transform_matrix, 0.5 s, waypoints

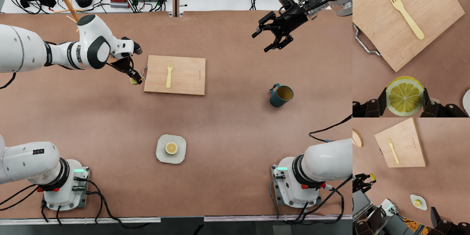R 462 -316 346, -23 67 -70, -34 -73 -59, 82. L 421 204 155, -10 -33 -94, -68 -67 30, 55. Camera -108 18 1029, 36 0 -93, -1 -100 0
right matrix: 0.912 -0.340 -0.229 0.462 -0.105 -0.733 0.672 -0.316 -0.396 -0.589 -0.704 0.346; gripper: 0.082
left matrix: 0.726 -0.681 -0.095 0.421 -0.669 -0.668 -0.326 0.204 0.158 0.300 -0.941 0.155; gripper: 0.055

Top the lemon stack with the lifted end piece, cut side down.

right matrix: 0.804 -0.581 -0.130 0.415 -0.094 -0.339 0.936 -0.161 -0.588 -0.740 -0.327 0.271; gripper: 0.083
left matrix: 0.719 -0.694 -0.027 0.404 -0.408 -0.391 -0.825 0.127 0.562 0.604 -0.565 0.187
